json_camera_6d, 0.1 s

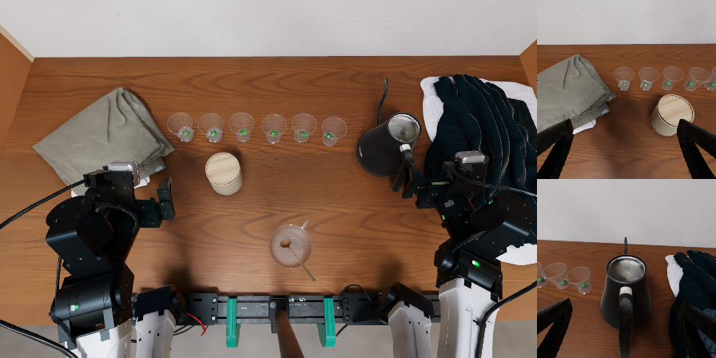R 340 -32 615, -8 -79 61, 100 -6 5, 95. L -242 5 567, 1 -65 76, 100 2 0, 95. Camera 786, 0 -33 -94
{"right": {"position": [0.340, -0.032, 0.615], "rotation": [0.000, -0.611, -0.792, 0.997, -0.060, 0.046], "gripper": 0.095}, "left": {"position": [-0.242, 0.005, 0.567], "rotation": [0.013, -0.758, -0.652, 1.000, 0.016, 0.001], "gripper": 0.095}}

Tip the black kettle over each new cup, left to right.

{"right": {"position": [0.340, -0.031, 0.605], "rotation": [-0.006, -0.603, -0.798, 0.996, -0.074, 0.048], "gripper": 0.096}, "left": {"position": [-0.242, 0.005, 0.567], "rotation": [0.013, -0.758, -0.652, 1.000, 0.017, 0.001], "gripper": 0.096}}
